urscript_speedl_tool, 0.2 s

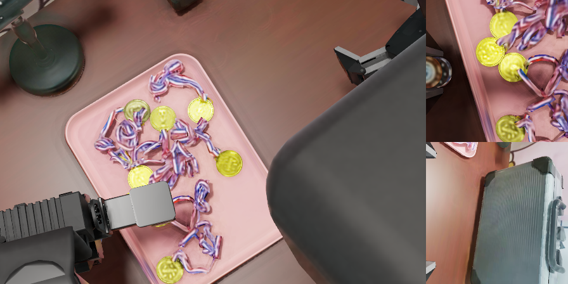R 182 798 298, -60 58 56, 69 1 73, 107. L -168 913 37, 0 100 0, 26 0 -97, 38. Camera 946, 0 98 18, 100 0 0

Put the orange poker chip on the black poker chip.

speedl(in_tool([0.000, 0.000, 0.000, 0.00, 0.00, 0.00]), a=5) # right
rq_move(0) # right
speedl(in_tool([-0.002, 0.001, 0.013, 0.00, 0.00, 0.00]), a=5) # left
rq_move(190) # left
